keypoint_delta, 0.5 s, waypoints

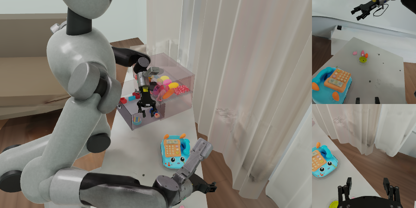R 160 647 431, 57 57 59, 73 -1 -69, 69. L -29 692 803, 16 53 -83, -91 -25 -33, 33. Camera 902, 1 62 79, 100 -1 0

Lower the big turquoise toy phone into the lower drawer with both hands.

L575539443455508510459527506
